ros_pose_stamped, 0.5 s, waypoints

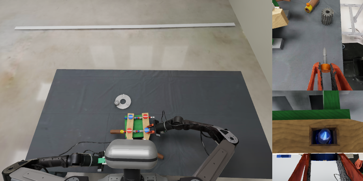R 347 -91 141, -1 77 -64, -100 -1 0, 32. L 150 149 142, 3 -75 -66, -100 -2 -2, 12. Camera 52 -24 1212, 50 1 -87, -1 -100 -2
right_pose: {position: {x: 0.3469, y: -0.0907, z: 0.1413}, orientation: {x: -0.645, y: 0.637, z: 0.302, w: 0.295}}
right_gripper: {position: 0.0318}
left_pose: {position: {x: 0.1499, y: 0.1486, z: 0.1419}, orientation: {x: 0.649, y: -0.638, z: 0.302, w: 0.283}}
left_gripper: {position: 0.0121}

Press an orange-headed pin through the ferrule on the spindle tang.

right_pose: {position: {x: 0.3469, y: -0.0908, z: 0.1414}, orientation: {x: -0.645, y: 0.637, z: 0.301, w: 0.296}}
right_gripper: {position: 0.0000}
left_pose: {position: {x: 0.1675, y: 0.1421, z: 0.1643}, orientation: {x: 0.655, y: -0.640, z: 0.309, w: 0.255}}
left_gripper: {position: 0.0000}
